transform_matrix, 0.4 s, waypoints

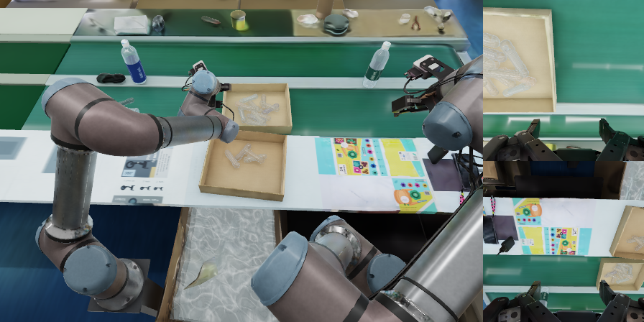R 374 -448 431, 46 0 -89, -1 100 0, 87. L 768 134 135, 68 2 -73, -2 100 1, 87. Camera -159 -32 1011, 54 4 -84, 4 -100 -2
right matrix: -0.887 -0.009 0.461 0.374 -0.010 1.000 0.000 -0.448 -0.461 -0.004 -0.887 0.431; gripper: 0.087
left matrix: -0.730 -0.018 0.683 0.768 -0.005 1.000 0.022 0.134 -0.684 0.013 -0.730 0.135; gripper: 0.087

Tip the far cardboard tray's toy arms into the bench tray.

left matrix: -0.712 -0.022 0.702 0.778 -0.011 1.000 0.020 0.101 -0.702 0.006 -0.712 0.074
